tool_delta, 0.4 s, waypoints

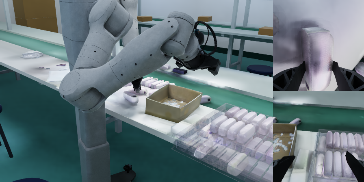R 234 269 882, 49 60 63, 79 -1 -61, 82. L 6 529 1367, 13 87 48, -9 -47 88, 43. Camera 557, 0 36 93, 100 0 0

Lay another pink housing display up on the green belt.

L499507484501500501484
